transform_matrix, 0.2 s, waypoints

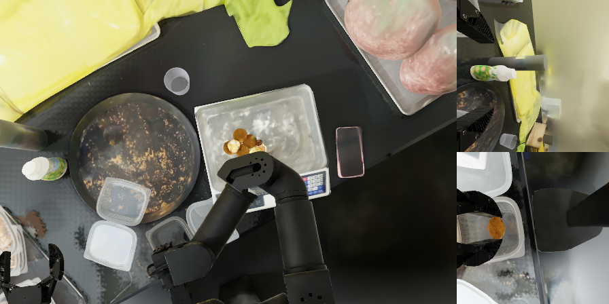R 180 47 59, 0 1 -100, 9 100 1, 38. L 372 336 272, 93 -26 -27, -26 -97 2, 105. Camera 319 -188 1396, 5 -2 -100, -42 -91 0
right matrix: -0.996 0.093 0.002 0.180 0.093 0.996 0.009 0.047 -0.001 0.010 -1.000 0.059; gripper: 0.038
left matrix: 0.267 -0.261 0.928 0.372 -0.056 -0.965 -0.255 0.336 0.962 0.016 -0.272 0.272; gripper: 0.105

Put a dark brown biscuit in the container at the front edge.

right matrix: -0.996 0.089 -0.001 0.177 0.089 0.996 0.004 0.046 0.001 0.004 -1.000 0.039; gripper: 0.034
